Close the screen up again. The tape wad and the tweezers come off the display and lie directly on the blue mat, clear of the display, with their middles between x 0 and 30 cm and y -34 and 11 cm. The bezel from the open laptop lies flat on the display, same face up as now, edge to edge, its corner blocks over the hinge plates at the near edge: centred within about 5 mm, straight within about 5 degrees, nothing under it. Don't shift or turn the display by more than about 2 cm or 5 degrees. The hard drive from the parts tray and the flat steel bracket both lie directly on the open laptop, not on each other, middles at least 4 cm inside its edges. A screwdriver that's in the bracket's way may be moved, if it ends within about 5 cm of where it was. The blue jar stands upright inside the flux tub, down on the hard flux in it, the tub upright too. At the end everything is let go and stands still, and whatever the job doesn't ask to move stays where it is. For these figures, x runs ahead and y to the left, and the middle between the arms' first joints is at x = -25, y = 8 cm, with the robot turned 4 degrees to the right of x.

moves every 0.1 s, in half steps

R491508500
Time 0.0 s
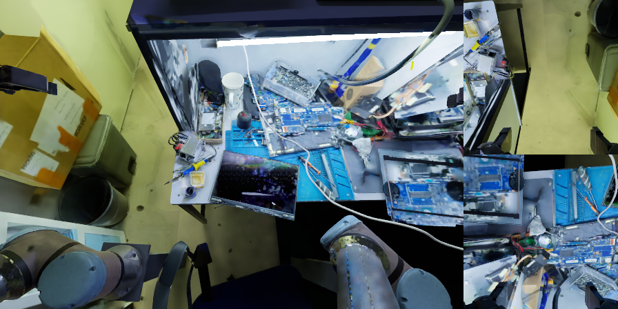C565 R621584316502589546400498506088 L395579326504587549400500507088

R480514499496500500500
R454536497491498500495
R430556495487498500495
R397582494480496499489
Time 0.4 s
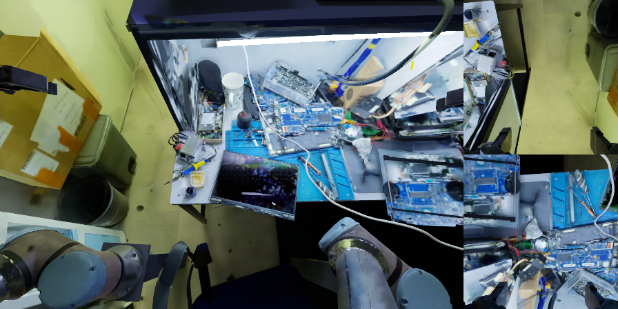C565 R616587315501590543400499506086 L395579326504587549400500507088

R371602492476496499489
R353616492473496500486
R343626491470496500488
R336630490470496500486
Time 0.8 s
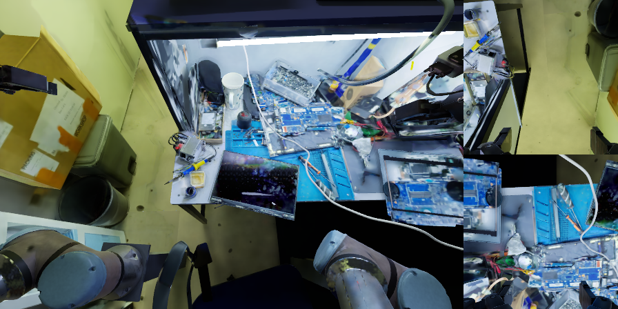C565 R599600315500594534400499504075 L395579326504587549400500507088

R335632489469496500488
R333634488469494500486
R331634487470494498488
R331634487470494498486
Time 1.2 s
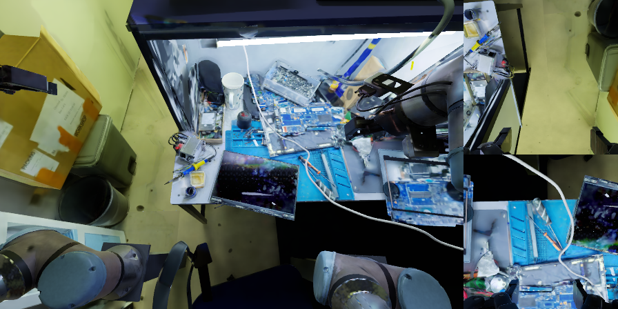C565 R579616314499598521400499502063 L395579326504587549400500507088

R331634487470494498488
R339628489471496499487
R346622488471496499489
R368606490476496499490
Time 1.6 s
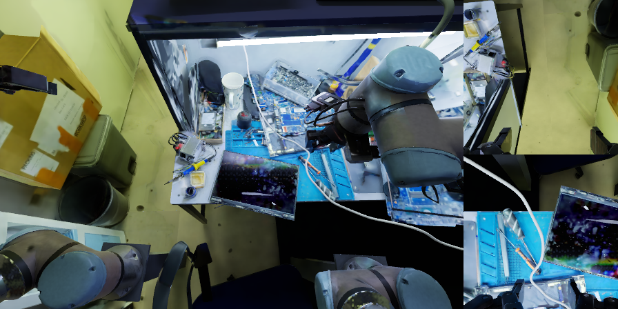C565 R560632312500600509400500500052 L395579326504587549400500507088

R386592490478496500492
R413568493485498499494
R435550495489498499500
R458532498493498501500
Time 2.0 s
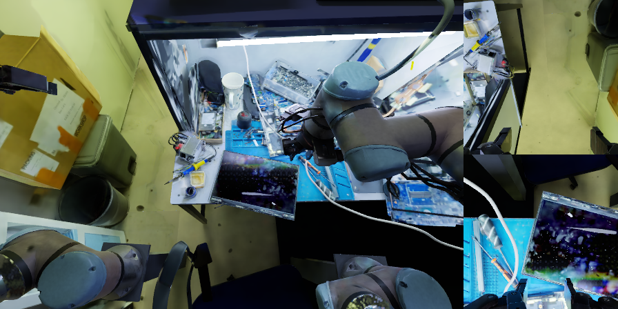C565 R549640311500600502400500499045 L395579326504587549400500507088

R475518501
R487508500
R493504501
R496500500
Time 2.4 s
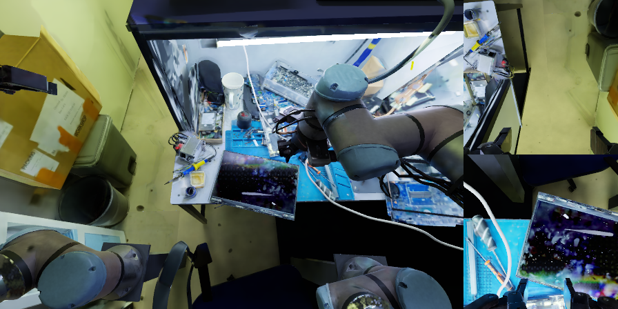C565 R546643311500600500400500498044 L395579326504587549400500507088

hold
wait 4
R498508495500494500500
R494518486500488500500
R484544465500468500495
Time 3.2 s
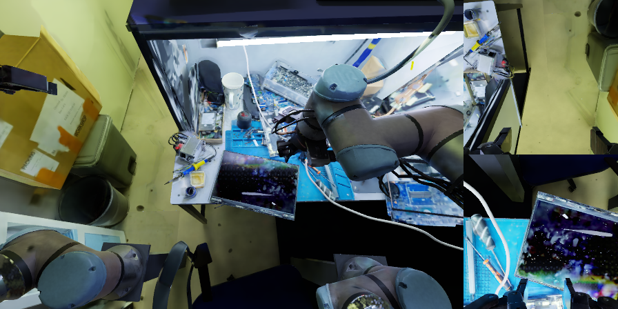C565 R546643311499600500400499496044 L395579326504587549400500507088

R478568443500452500495
R466598417501428498489
R457620397501410498489
R454630388501402498488
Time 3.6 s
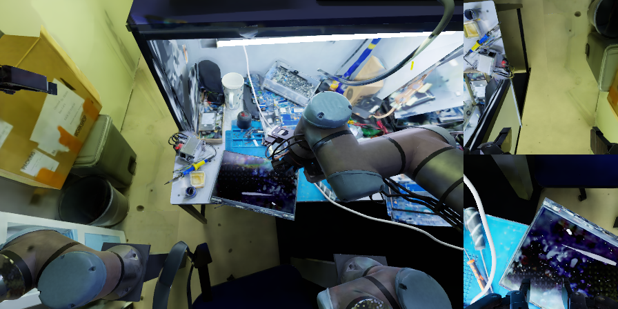C565 R542653302500600500405500470038 L395579326504587549400500507088

R453632386500400500490
R459620396498410499491
R465606407498422499493
R474580428498440499495
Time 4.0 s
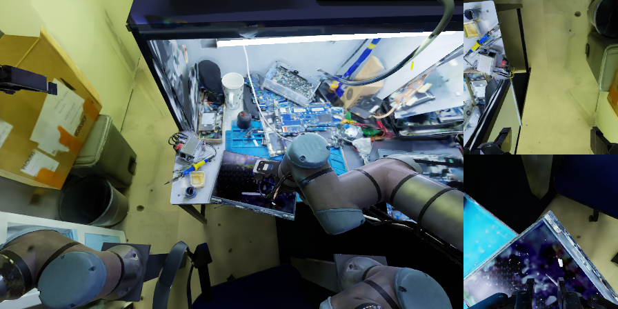C565 R536668290500600500423500437029 L395579326504587549400500507088

R480560447500456500500
R489540465500472500500
R495524479500484500500
R497514487500490500500
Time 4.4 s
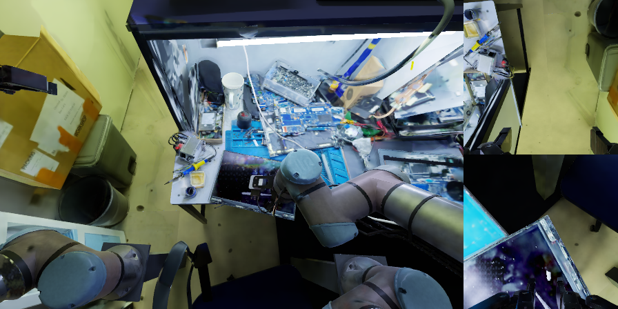C565 R534673285500600500432500426026 L395579326504587549400500507088

R499508493
R500504496
R502504496
R502502496
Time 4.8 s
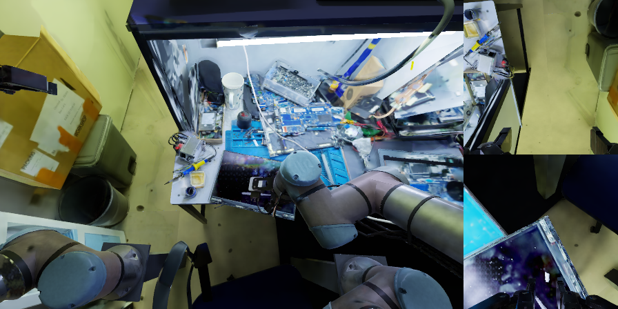C565 R534674285500600500434500425026 L395579326504587549400500507088

hold
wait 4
R500506500500494500500
R500514500500486500500
R501524498500480500500
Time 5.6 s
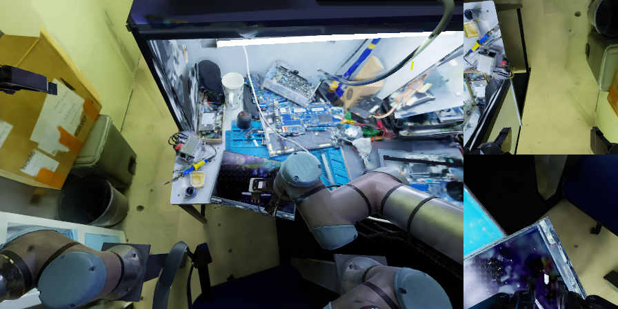C565 R534675284500600500436500424026 L395579326504587549400500507088

R499532497500476500500
R499538497500480500500
R499540497500486500500
R500536500500492500500
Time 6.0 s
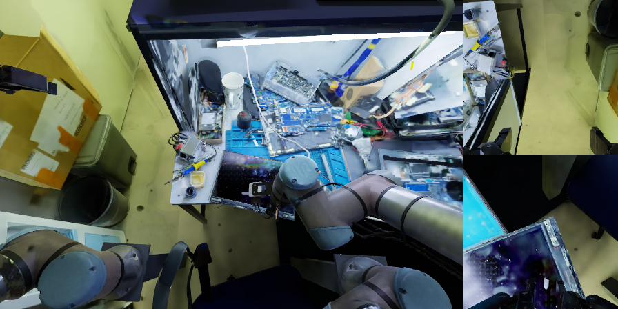C565 R534678284500600500442500419026 L395579326504587549400500507088

R500530500
R500520500
R500512500
R500506500500500500475
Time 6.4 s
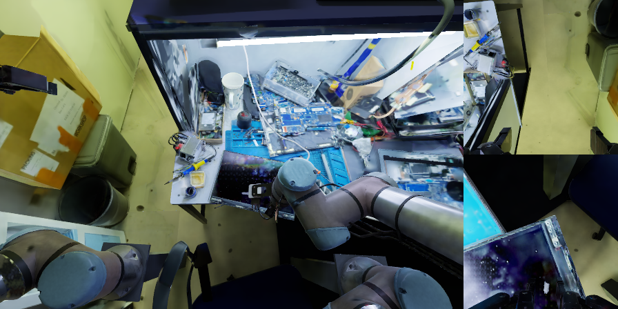C565 R534681284500600500443500418026 L395579326504587549400500507088

R500504500500500500475
R500502500500500500475
hold
R500502500500500500485
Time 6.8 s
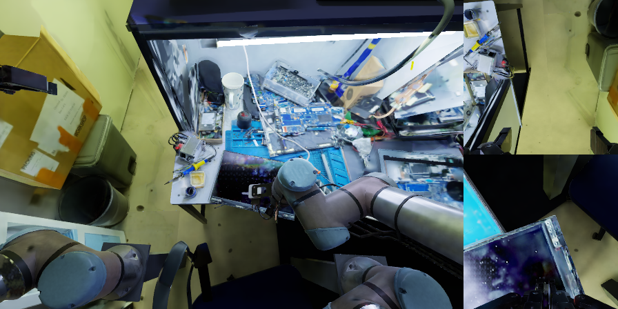C565 R534682284500600500443500418007 L395579326504587549400500507088

R500500500500500500493
R500500500500500500494
R500500500500500500494
R500490500
R500480500
R500462500
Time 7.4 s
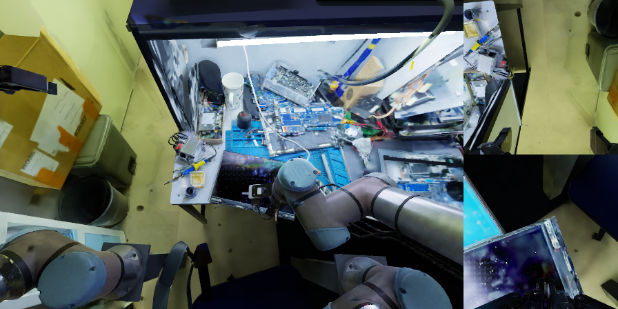C565 R534681284500600500443499418006 L395579326504587549400500507088

R499444502
R499446502
R499450502
R499464502
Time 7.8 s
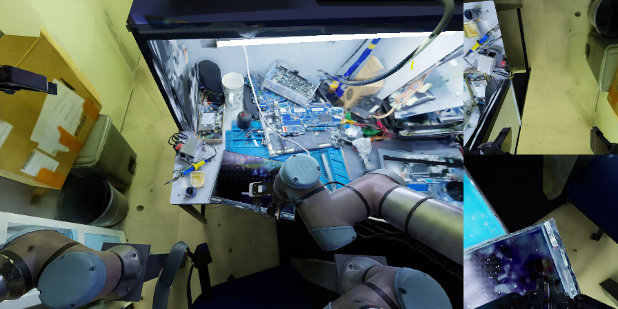C565 R534675284500600500443499418006 L395579326504587549400500507088

R499476502
R499486502
R499492502
R499496502
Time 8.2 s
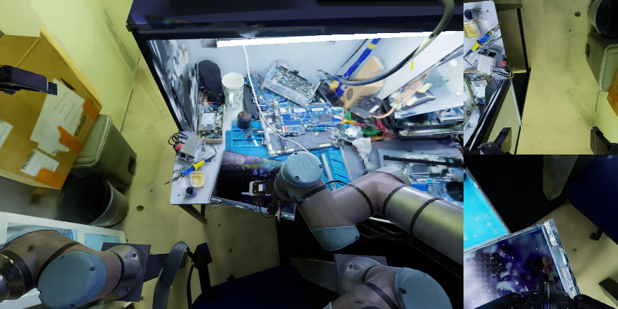C565 R534673284500600500443499418006 L395579326504587549400500507088

hold
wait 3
R510502507
R519500515
R547500536498496499495
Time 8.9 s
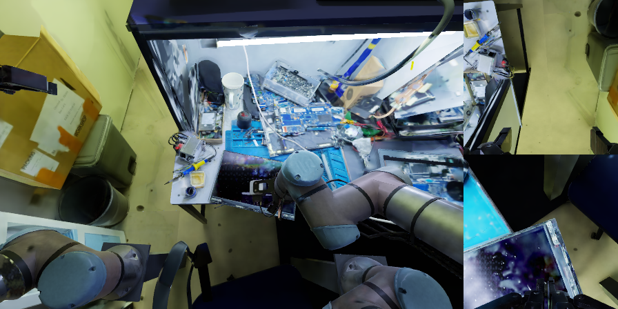C565 R535673285499600500443500418006 L395579326504587549400500507088

R573498554498492499495
R606498578498478499495
R632498598500466500495
R642500605500460500495
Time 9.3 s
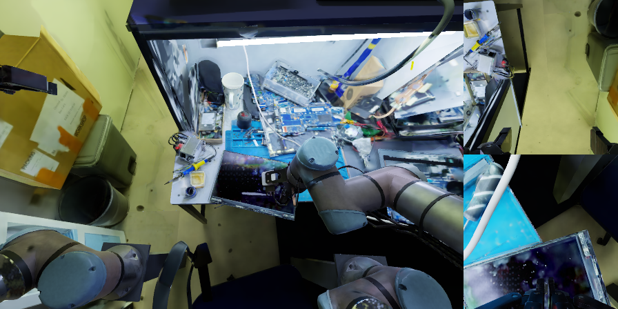C565 R546672294500600500450500414006 L395579326504587549400500507088

R645502607500456500495
R627520593500464500495
R611536582500474500495
R581548560500484500495
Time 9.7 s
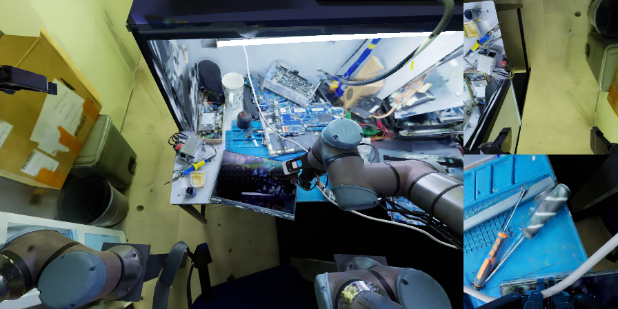C565 R561674305500600500464500407006 L395579326504587549400500507088

R559554542500492500495
R536552526
R523550512
R512540504
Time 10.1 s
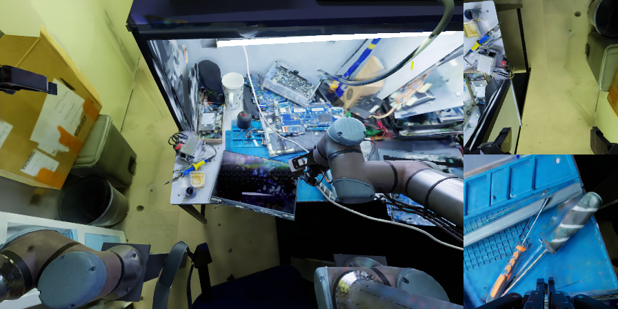C565 R567680310500600500466500406006 L395579326504587549400500507088

R506532501
R503522499
R503514499
R502508496498498499520
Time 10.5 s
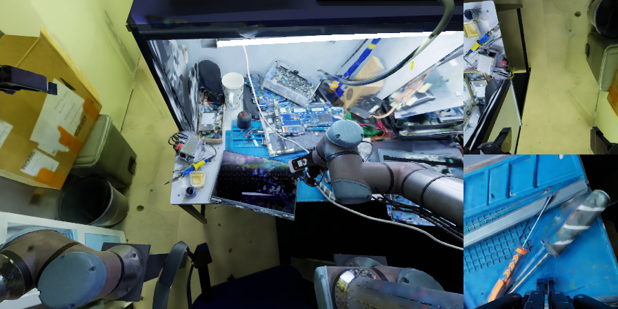C565 R567683310500600500466500406006 L395579326504587549400500507088

R502504496498498499520
R502504496500498500520
R502502496500500500520
R501502498500500500513
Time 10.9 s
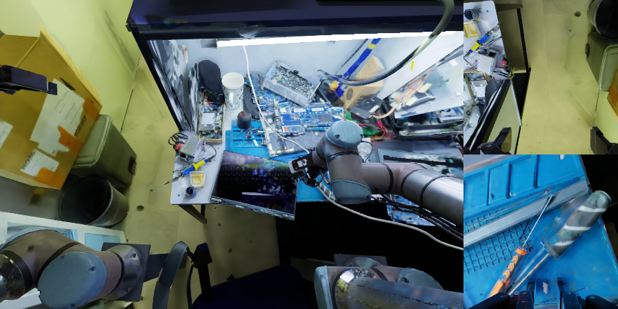C565 R567683310500600500467500406026 L395579326504587549400500507088

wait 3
R500486500
R500470500
R483444493500498500500
R466422491
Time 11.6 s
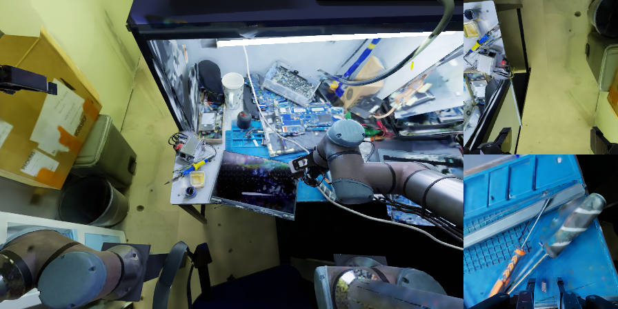C565 R567681309500600499467499406026 L395579326504587549400500507088

R420428476500488500500
R382442463500482500500
R339462450500474500500
R310478440500470500500
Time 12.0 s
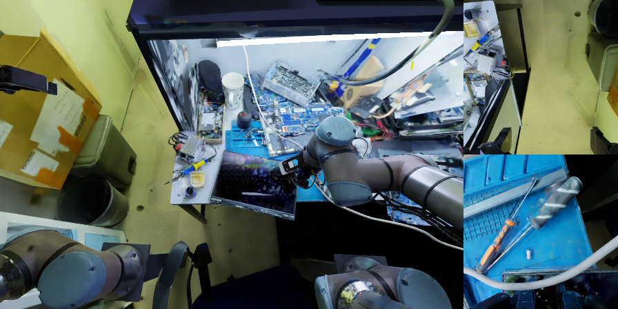C565 R555674306500600499473499404026 L395579326504587549400500507088

R299488436500468500500
R296494433500468500500
R316496438500472500500
R335498444500476500500
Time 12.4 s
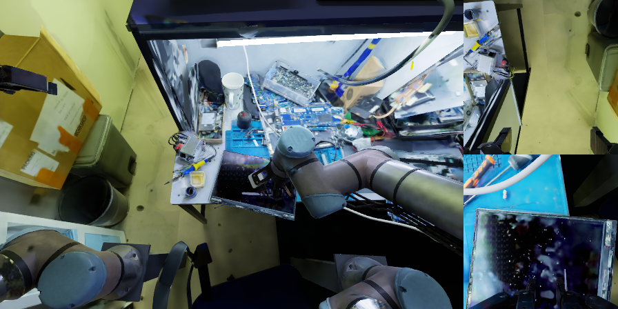C565 R531673298500600499485499401026 L395579326504587549400500507088

R375506458500482500500
R408512468500488500500
R442512481500492500500
R464508491
